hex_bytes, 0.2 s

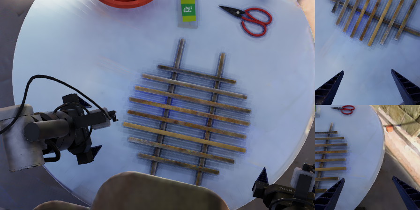R 316 1012 42, 15 71 69, 98 0 -21, 103. L -161 1021 164, 40 89 22, 26 12 -96, 102. Camera 1143, 0 98 21, 100 0 0

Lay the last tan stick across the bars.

80080080080080080000A77777871587286774801F
